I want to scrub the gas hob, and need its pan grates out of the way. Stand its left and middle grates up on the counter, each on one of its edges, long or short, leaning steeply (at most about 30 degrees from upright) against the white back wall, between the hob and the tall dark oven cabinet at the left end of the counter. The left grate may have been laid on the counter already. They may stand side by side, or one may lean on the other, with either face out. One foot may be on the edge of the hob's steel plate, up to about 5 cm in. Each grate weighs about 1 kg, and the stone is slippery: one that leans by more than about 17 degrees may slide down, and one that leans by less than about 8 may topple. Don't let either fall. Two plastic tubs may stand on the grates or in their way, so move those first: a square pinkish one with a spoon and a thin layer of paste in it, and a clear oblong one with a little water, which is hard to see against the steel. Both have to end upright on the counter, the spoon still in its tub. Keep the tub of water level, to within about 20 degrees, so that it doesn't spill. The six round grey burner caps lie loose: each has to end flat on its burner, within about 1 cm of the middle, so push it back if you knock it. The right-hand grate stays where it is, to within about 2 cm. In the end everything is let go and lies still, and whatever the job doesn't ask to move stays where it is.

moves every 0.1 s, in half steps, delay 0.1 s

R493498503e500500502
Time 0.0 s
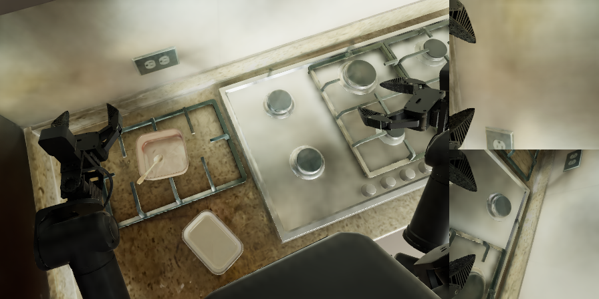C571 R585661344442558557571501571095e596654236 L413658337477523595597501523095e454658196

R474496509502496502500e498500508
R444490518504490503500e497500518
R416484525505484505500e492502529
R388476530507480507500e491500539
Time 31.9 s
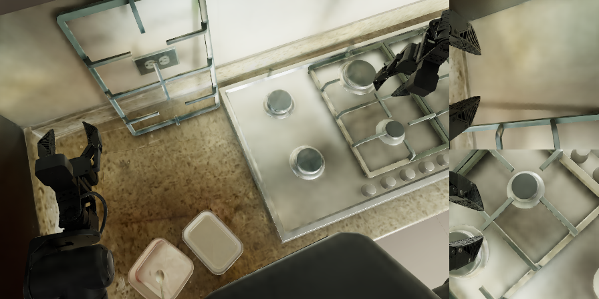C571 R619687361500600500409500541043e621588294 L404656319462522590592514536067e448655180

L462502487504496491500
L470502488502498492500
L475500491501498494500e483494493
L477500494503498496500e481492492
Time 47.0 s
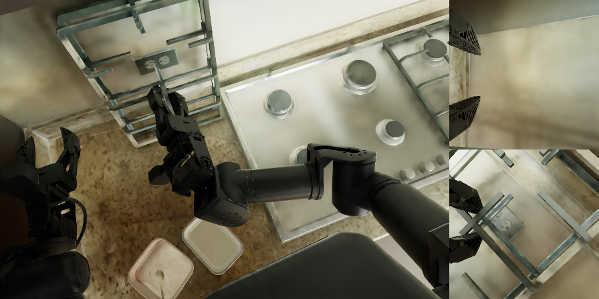C571 R460653344465521591429431488029e564642280 L392657316461523589592503540067e444653178

R501510506
R501512506e498494508
R501510506e498492510
R500508508
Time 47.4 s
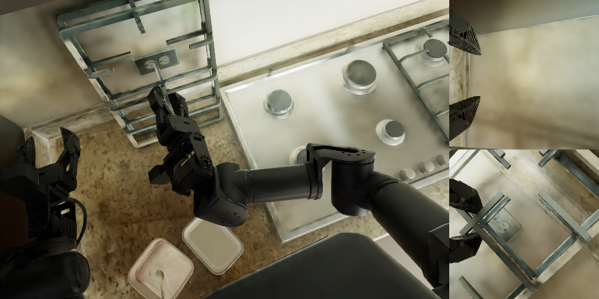C571 R460654345465521591429430489029e563642280 L392657316461523589592503540067e444653178

R501508506
R501508504
R502506502
R504506503
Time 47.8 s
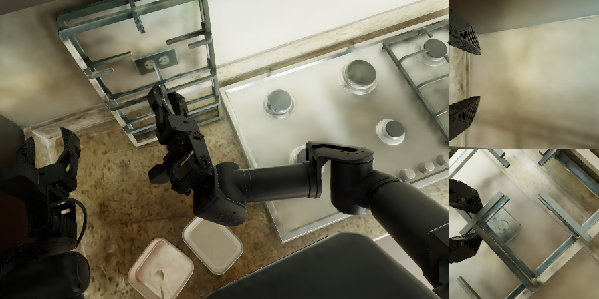C571 R459655346464521591429430488029e563641281 L392657316461523589592503540067e444653178

R504506503
R504506503
R504506503
R504506503
R504506501
R502506500
R502506500
R502504500
R502504500
R502504500
R502504500
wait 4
R502502500500500500538
R500502500500500500538
R500502500500500498534
R498500498502498498516
R498498498502498500505
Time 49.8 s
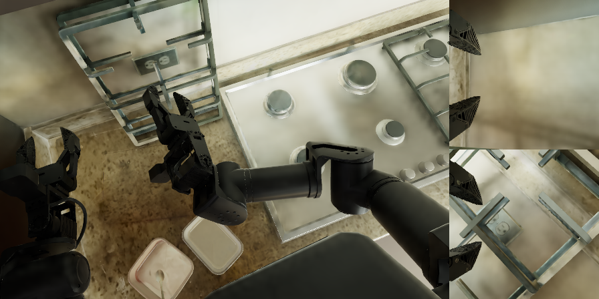C571 R460655346465521591429431489063e563641281 L392657316461523589592503540067e444653178

hold
hold
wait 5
R503498486e502502498
R511490451500500498500e513506494
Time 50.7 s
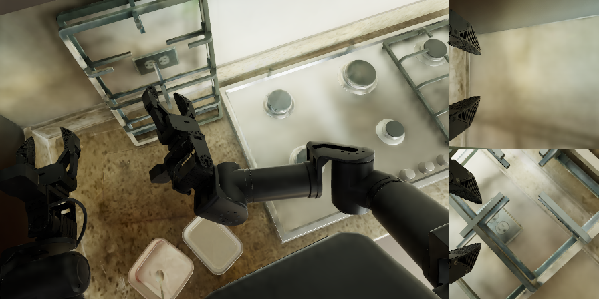C571 R460655345464520591429430488065e564642280 L392657316461523589592503540067e444653178

R525484413e525512488
R536482395e533514486
R541486404e533512486
R530490437e524508490
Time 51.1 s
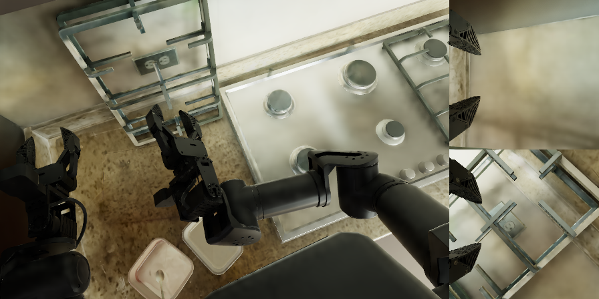C571 R464651331465520592429431488065e567643279 L392657316461523589592503540067e444653178

R513498474e509504496
R503502494
hold
hold
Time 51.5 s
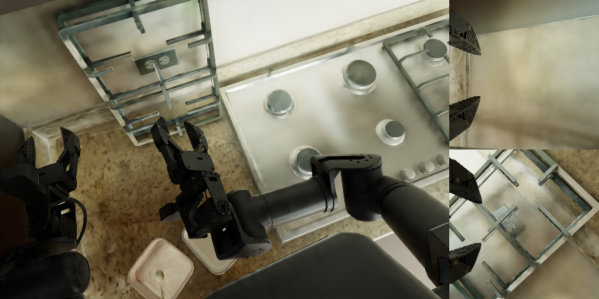C571 R468650323464520591429431487065e570644278 L392657316461523589592503540067e444653178

hold
hold
hold
hold
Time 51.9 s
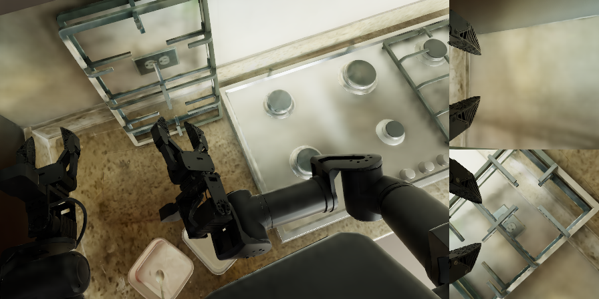C571 R468650323464520591429431488065e570644278 L392657316461523589592503540067e444653178

hold
hold
hold
hold
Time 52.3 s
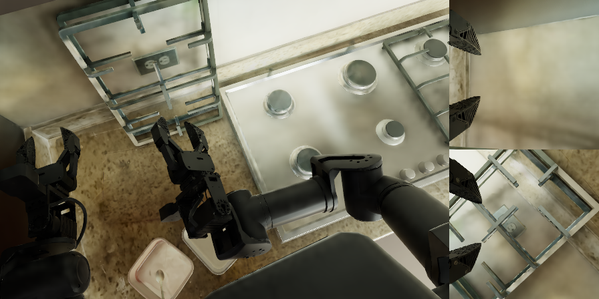C571 R468650323464521591429431488065e570644278 L392657316461523589592503540067e444653178

hold
hold
hold
hold
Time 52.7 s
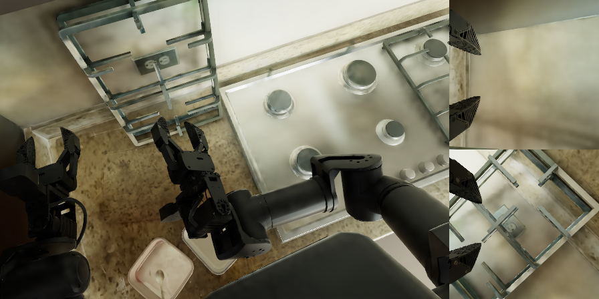C571 R468650323464521591429431488065e570644278 L392657316461523589592503540067e444653178

done
